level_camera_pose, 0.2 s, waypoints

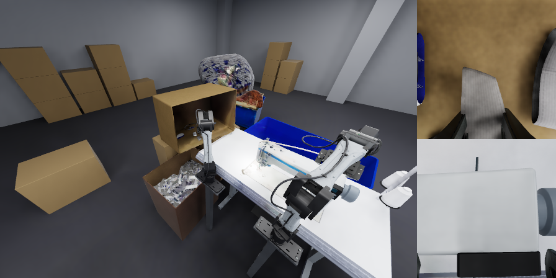R 556 479 426, 35 87 35, 71 0 -71, 98. L -58 747 1095, -5 88 47, 99 -1 13, 28. Camera 792, 0 60 80, 100 0 0
R639620356535587535571500429098 L485687524495588547599499513028

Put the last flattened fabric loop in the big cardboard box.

L485686524495588548599499512000
